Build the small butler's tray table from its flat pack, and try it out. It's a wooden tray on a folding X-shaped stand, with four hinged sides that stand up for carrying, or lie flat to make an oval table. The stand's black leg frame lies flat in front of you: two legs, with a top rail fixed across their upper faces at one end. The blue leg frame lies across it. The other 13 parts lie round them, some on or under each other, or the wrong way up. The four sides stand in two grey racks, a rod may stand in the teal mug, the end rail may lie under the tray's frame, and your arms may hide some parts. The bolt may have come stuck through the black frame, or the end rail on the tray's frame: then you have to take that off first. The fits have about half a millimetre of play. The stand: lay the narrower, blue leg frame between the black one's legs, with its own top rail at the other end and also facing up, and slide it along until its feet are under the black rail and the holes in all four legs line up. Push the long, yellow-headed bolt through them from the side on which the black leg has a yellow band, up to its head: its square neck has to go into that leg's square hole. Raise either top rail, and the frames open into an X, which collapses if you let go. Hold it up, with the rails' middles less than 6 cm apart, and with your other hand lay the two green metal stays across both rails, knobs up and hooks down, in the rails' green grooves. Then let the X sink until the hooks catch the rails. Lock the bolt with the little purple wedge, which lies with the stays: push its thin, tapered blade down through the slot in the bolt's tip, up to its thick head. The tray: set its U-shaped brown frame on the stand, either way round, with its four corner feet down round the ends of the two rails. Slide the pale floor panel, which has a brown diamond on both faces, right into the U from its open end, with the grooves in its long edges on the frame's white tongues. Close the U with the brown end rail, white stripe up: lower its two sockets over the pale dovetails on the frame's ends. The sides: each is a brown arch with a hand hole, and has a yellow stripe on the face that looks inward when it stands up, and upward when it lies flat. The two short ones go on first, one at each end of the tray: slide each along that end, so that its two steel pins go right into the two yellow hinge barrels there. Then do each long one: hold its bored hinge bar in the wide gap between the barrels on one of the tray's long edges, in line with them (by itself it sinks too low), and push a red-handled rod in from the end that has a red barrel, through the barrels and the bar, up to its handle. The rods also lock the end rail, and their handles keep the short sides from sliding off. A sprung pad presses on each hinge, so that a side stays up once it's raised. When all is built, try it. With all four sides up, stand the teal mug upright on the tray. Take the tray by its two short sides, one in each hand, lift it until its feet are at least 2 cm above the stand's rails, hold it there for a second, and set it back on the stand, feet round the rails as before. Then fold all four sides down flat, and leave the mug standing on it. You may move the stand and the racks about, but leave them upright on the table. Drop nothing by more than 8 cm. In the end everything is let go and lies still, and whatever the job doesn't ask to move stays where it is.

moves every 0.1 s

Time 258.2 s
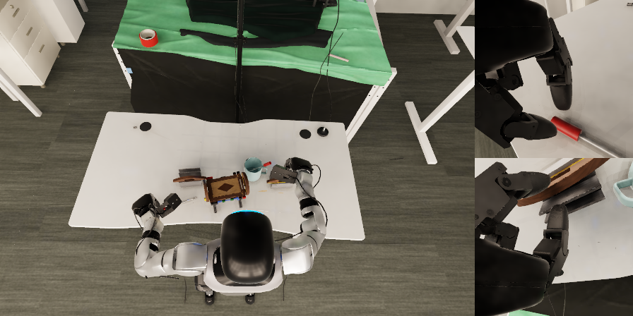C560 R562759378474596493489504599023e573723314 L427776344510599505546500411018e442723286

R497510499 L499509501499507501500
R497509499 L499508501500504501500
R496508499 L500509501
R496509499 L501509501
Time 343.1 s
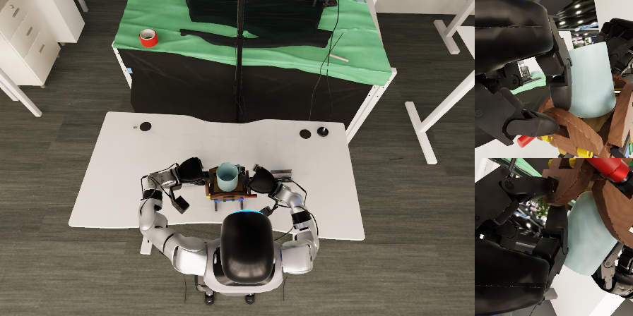C560 R521733363463565566410456492013e569732305 L480734362541586530412546490012e445710312

R500493501 L502491502502500497491
R500493502 L502491502502500497491
R500493502 L502492502502500497491
R500495501 L502493502502500497491
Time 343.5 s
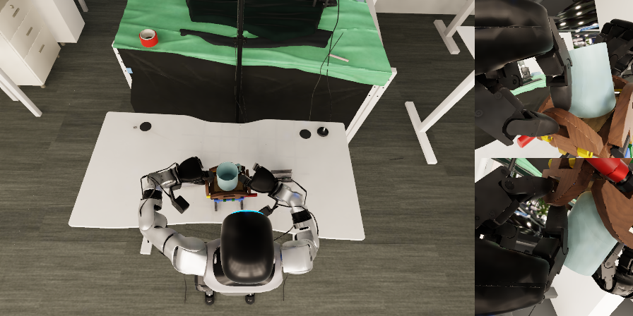C560 R521732363463564567410456492013e569732306 L480733362542585530412547490012e444709312

R500497500 L502495501
R499498500 L502497500
L501498500
hold
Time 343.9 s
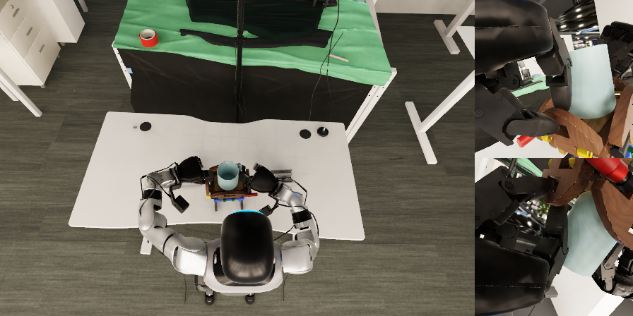C560 R521731363463564567411456492013e569732306 L480732362543585531413548491012e444709312

hold
hold
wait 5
R500504499 L501505500
R500508499 L500509499
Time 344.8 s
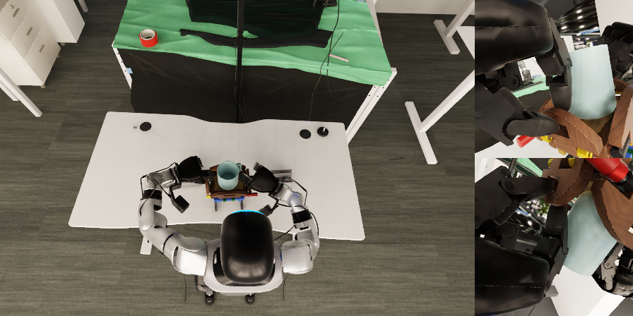C560 R521731363462563568411456491013e569732306 L480732362544584532413549491012e444709312

R499508499 L500508499
R499510499 L499509499
R499510499 L499510499
R499511498 L499511499
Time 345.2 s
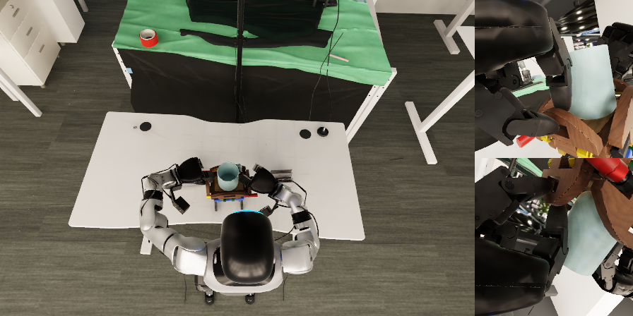C560 R521733363462563568411456491013e569732305 L480735362544584532413549491012e445710312

R499511498 L499511498
R499511498498500499491 L499511498
R499511498 L499511498
R499508499 L499508498
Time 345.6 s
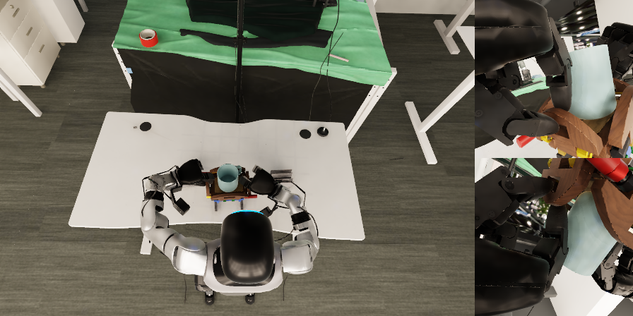C560 R521736363463564567410457491013e569732305 L480737362544584532414549491012e445711312

R499506499 L499506498
R499504499 L499504498
R500503499 L499504499
R500503499 L499504499
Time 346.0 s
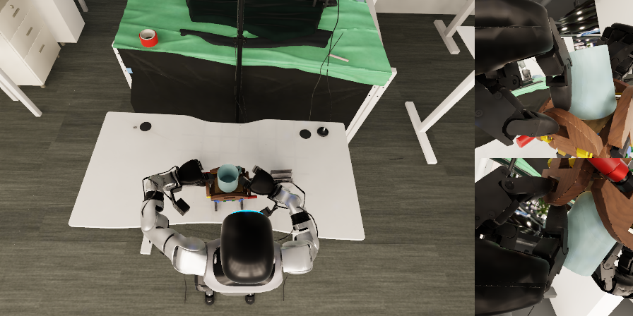C560 R521736363463564567410456491013e569732305 L480738362544584532414550491012e445711312

R500503499 L499504498
R500503499 L500502499
R500502499
hold
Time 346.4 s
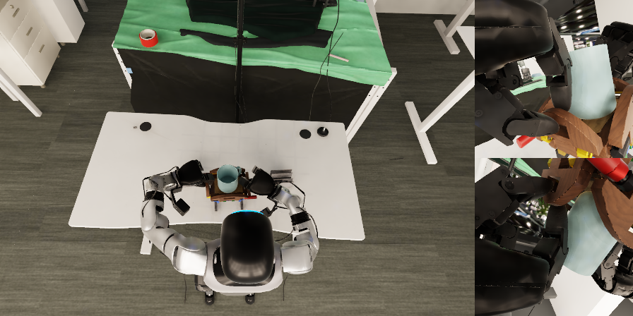C560 R521737363463564567410456492013e569733305 L480738362544584532413549491012e446712312

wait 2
R500502500 L500501499
R500504500500500501491 L500502499499500500491
R500503500
hold
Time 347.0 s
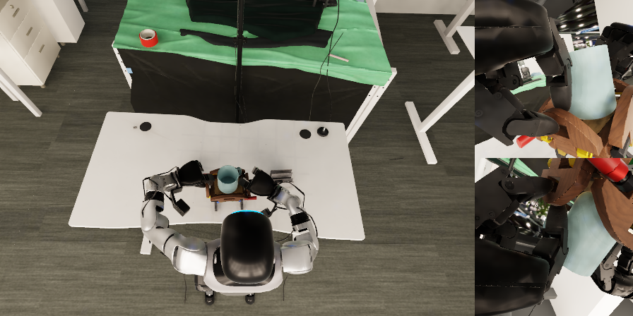C560 R521738362462565566411456492013e569733304 L480739361543585531413548491012e446712312

R500502500 L500502500
R500504500 L500504500
R500505500 L500506500
R500505501 L500507500
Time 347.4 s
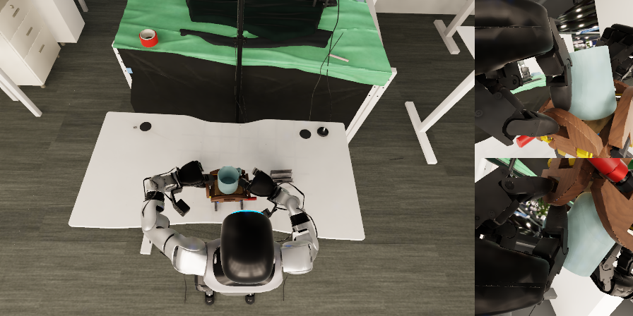C560 R521739362462564566411456492013e568733304 L480740361544584531413549490012e446712312

R500505501 L500507500
R500505500 L499507500
R500505500 L499508500
R500505500 L499508500
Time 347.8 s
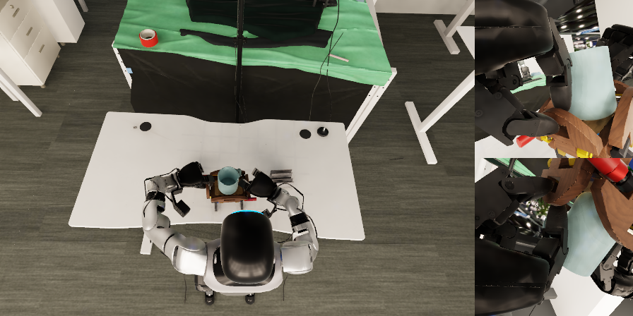C560 R521741362462564567411456492013e568733304 L480742361544584531413549490012e446712313

R500504501 L500506500
R500502500 L500503500
R500502500
hold
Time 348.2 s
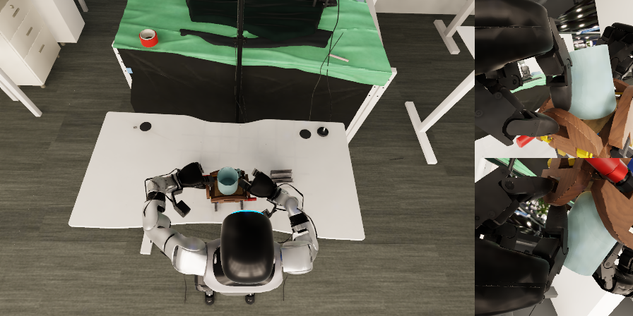C560 R521741363462564567411455491013e568733304 L480742362544584531413549490012e447713313

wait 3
R503502500499500499521 L497502499500499501521
R506503500499500499521 L495503499500499501521
R507503500499500500516 L493503499500499501517
R510503501500501500511 L489506498500498502511
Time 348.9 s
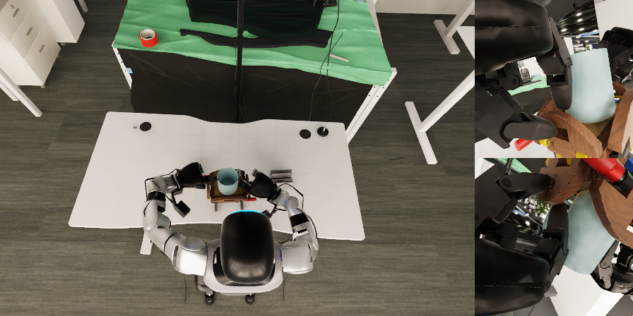C560 R521742362460563566412454490021e568733303 L480742361546583532414551492020e446713313

R512504501500501499508 L487507498500497504508
R513503502499502498506 L487506498500497504507
R513503503499502498506 L488506498500497504506
R514503503499502499505 L486507498500497504506
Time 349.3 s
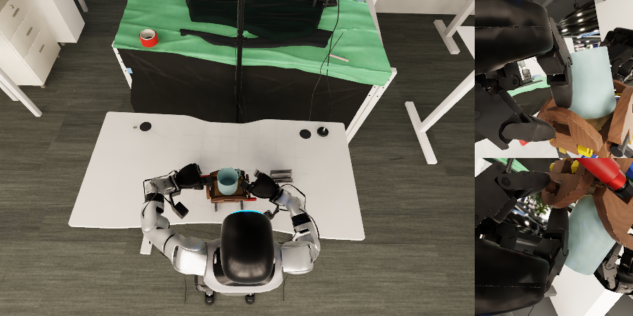C560 R523742362460564566411455490024e570733303 L479742361546583533414551491022e446713312

R513504502500502499505 L486507498499497504506
R513503503500502499505 L486507499499496504505
R514503503500502499505e511493500 L485508498500495504505
R514503504500502498505e511493501 L485508498500495505505
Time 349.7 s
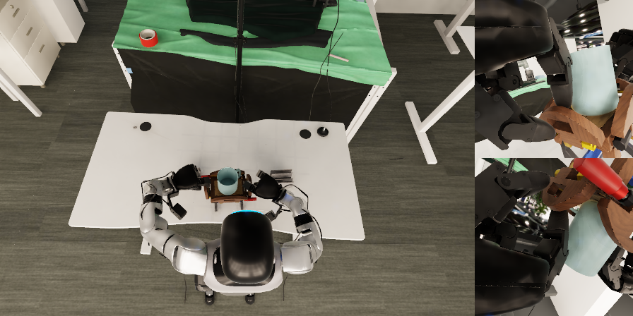C560 R526743362460564566411455490024e571732303 L476743360545582535415551490023e445713310

R513503504499502499505 L486508498500496505505
R511502504 L486507499500496505505
R512501505 L486507499500496504505
R513502505 L486507499501495504505
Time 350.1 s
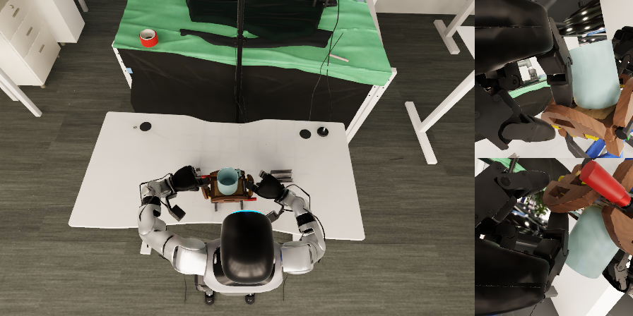C560 R528744362459564565412454490024e573731303 L474744360543582537414550488023e444713309

R514503505 L486508499501495504505
R513503505501502498500 L487507500501495505505
R513504505501502498500 L487507500501496505505
R513505505501502497500 L487508500501495504505
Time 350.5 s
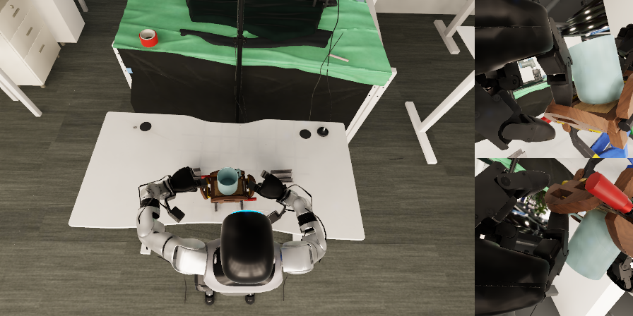C560 R530745362458564565412453490025e574730303 L472745360541582540414549487023e443713307

R513505505500503497500 L487508499501495504505
R513505505500503497500 L487508499501496504505
R512506505501502498500 L487508499501496504505
R512506505501502498500 L488509499500496504505
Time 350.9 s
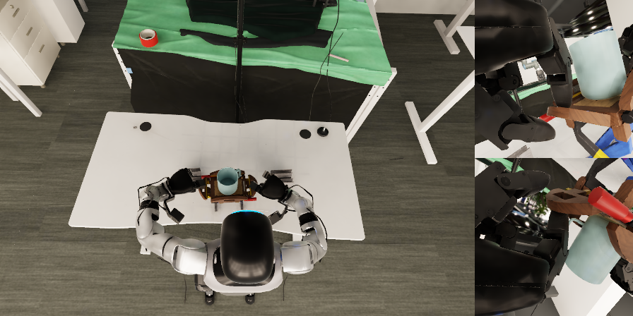C560 R531746363459564565412454490025e574730303 L471747360539581543414549486023e443714306

R510504504501502498500 L489508499499497504505
R508502504500502498500 L491505499499498504505
R508500504500502498500 L492505499499498504505
R508501504500502498500 L493504499499498504505
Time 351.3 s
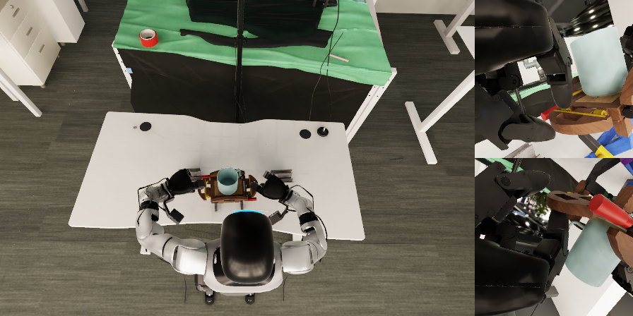C560 R532747363459564565412454490025e574730303 L470747360538581544414548485023e443714306

R507500503500502498500 L492504499499498504505
R505499503 L494503499499499502505
R503499502 L496502499499499501505
R502499501 L498502500499499501505
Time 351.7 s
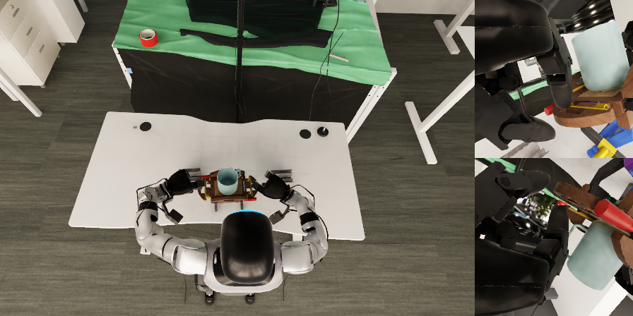C560 R533747364461564566411455491025e575729304 L468748360535583544413546483023e442714306

L500500500500500500505
L500499500500500500505
L500499500500500499505
hold
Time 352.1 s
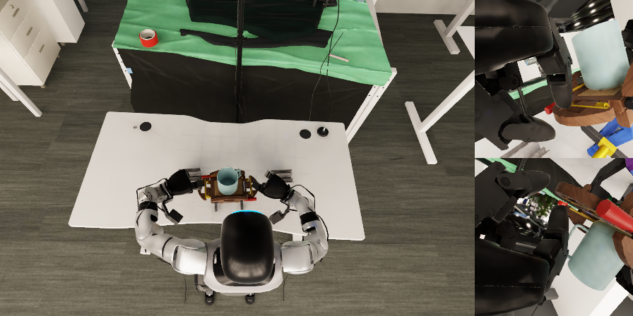C560 R534747364461564566411455491025e575729304 L468748360535583544413546483023e442714306

hold
hold
hold
R500490500 L501493500
R500481500 L501486500
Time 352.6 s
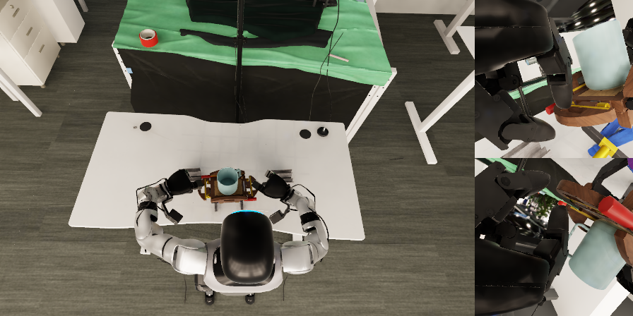C560 R534746364462565566411455492025e575729303 L468747360535583544413546483023e442713306

R498480498493504501500 L503482502498498498500
R495485496487508502500 L504484503496496497500
R493491495483511503500 L506488505493493495500
R492495494482511504500 L507491506492491494500
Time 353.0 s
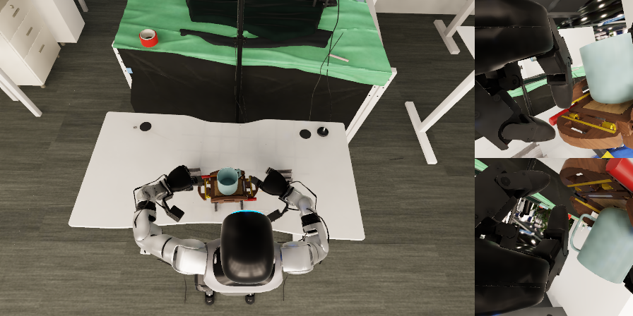C560 R533741363467574559411455507025e575730302 L469743361534585540415546475023e441713305

R492497495481511504500 L508493507491489493500
R493497495481511503500 L508495507491489493500
R493497495481511503500 L508495508491489493500
R493499494481512503500 L508496508492489492500
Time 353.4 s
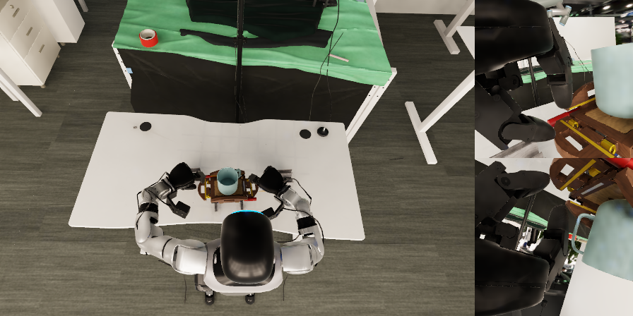C560 R530741361473585545415457529025e572733300 L471743363535587535422548459023e442715304

R493499494481512504500 L508496508491489492500
R493499495481512503500 L508496508491489493500
R493499495480511503500 L508496508491489493500
R492500494480511503500 L508496508491489493500
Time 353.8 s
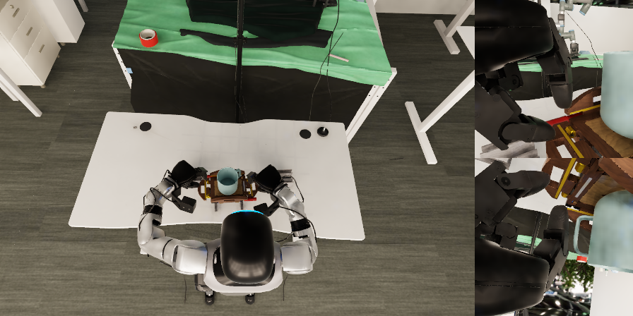C560 R529740359475593528422464551025e567735300 L473742365537588530433548444023e443717303

R492500493481511503500 L508496508491489493500
R491499493481511502500 L508496508491488493500
R491499493481511502500 L508497508491488493500
R491499493481511502500 L508496508491489493500
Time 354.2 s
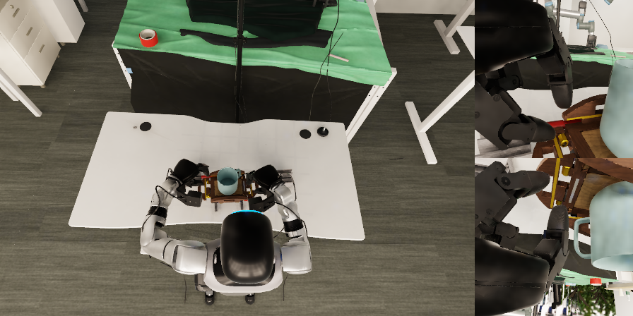C560 R527740357474596509431475568025e562737301 L475742367540588526445546430023e444720302

R492501493481511502500 L508496508491489493500
R492500493481511501500 L508497507491489493500
R492500493481511501500 L508497507491489493500
R491500492481511501500 L507497507490489494500
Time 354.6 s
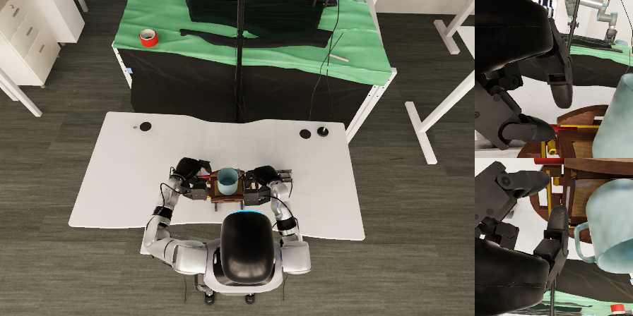C560 R525740355472595490442491581025e556737304 L478742369544587521459541419023e446722303

R491501492481511501500 L507497507490489494500
R491500492482511501500 L508496507491490494500
R493500495488507500500 L506496505495494496500
R493501495488507500500 L506495505495494496500
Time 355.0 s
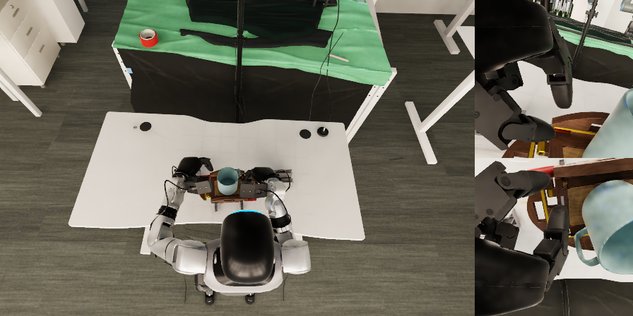C560 R523739353467591476452506588025e551737306 L479743371547587517471533410023e448723304

R493502494487507500500 L507495506495493496500
R492501495489506501500 L507495505496494496500
R493501495488507500500 L506496505495494496500
R492500494486508500500 L507495506494493496500
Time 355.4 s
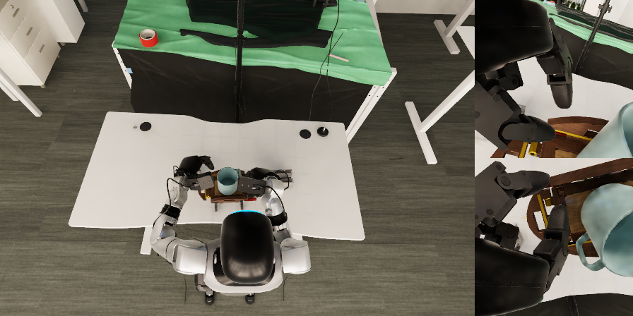C560 R522739351463586465460519590025e549736308 L481742372550585515480528406023e450724305

R492500495488507500500 L507495505495494496500
R494501496494503499500e500497505 L504496503498497498500
R496501498e503499503 L503497501
R495501498 L503496501
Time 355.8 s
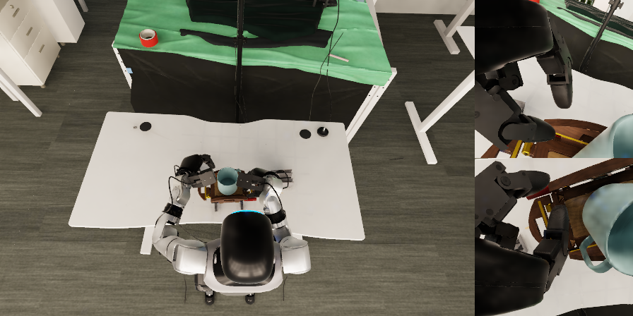C560 R522739351461583460465526590025e548735309 L482742373552584513485524404023e451725306

R495500499 L503496501
R495500499 L503496501
R497500499 L502496501
L501498501
